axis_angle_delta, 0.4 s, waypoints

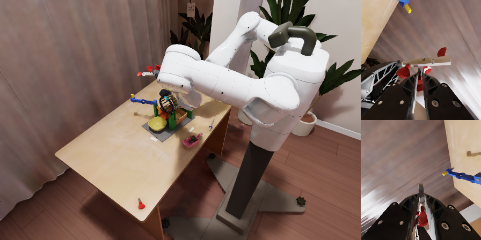R 582 29 278, 88 47 -6, -32 51 -80, 10. L 554 70 328, 96 -28 4, 19 75 64, 10. Camera -54 745 856, 41 -59 -69, -82 -57 0

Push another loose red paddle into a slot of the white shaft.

right position: 0.0 0.0 0.0; rotation: 0.88 -0.27 -0.39 0.6; gripper: 0.0
left position: 0.4 -0.9 -0.2; rotation: -0.68 -0.73 -0.01 2.0; gripper: 0.0
